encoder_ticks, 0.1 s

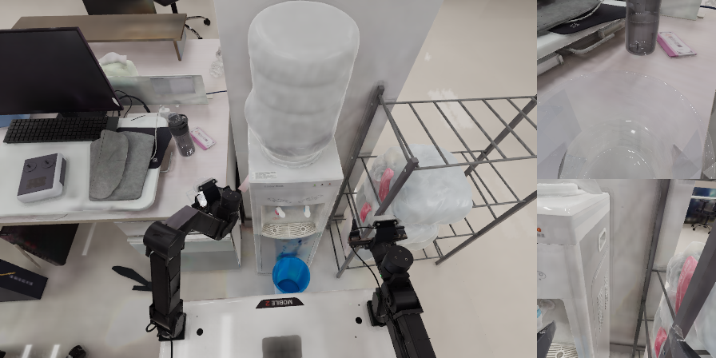R joints 2 1 0 -7 1 -2, 245 -295 141, 98 2 -18, 3 -100 3, 88. L joints -30 114 45 37 -56 -26, 423 229 56, 80 49 -34, 52 -86 -3, 74. Camera -130 40 947, 56 -4 -83, -6 -100 0
2069,2057,2049,1967,2057,2028,88,1710,3340,2556,2471,1412,1749,74

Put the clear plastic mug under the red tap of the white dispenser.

2069,2057,2049,1967,2057,2028,88,1632,3273,2442,2581,1410,1801,62
